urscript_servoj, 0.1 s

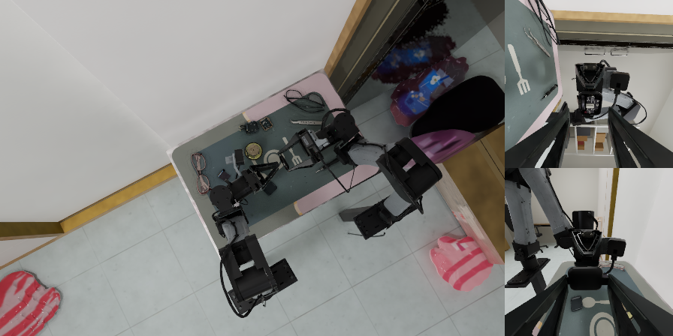R joints 9 104 34 69 -81 0, 292 -15 159, 0 100 0, 100 0 -1, 56. L joints -7 102 32 69 81 -91, 293 28 156, 4 -100 0, 4 0 100, 53. Camera 193 158 1288, 11 -7 -99, -50 -86 0
servoj([0.1601, 1.8067, 0.5879, 1.2106, -1.4126, 0.0017]) # right
rq_move(110) # right
servoj([-0.1210, 1.7889, 0.5566, 1.1977, 1.4115, -1.5812]) # left
rq_move(116) # left

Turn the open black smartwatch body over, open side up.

servoj([0.1595, 1.7989, 0.5786, 1.2052, -1.4083, -0.0027]) # right
rq_move(120) # right
servoj([-0.1263, 1.7967, 0.5774, 1.2189, 1.4325, -1.5888]) # left
rq_move(117) # left
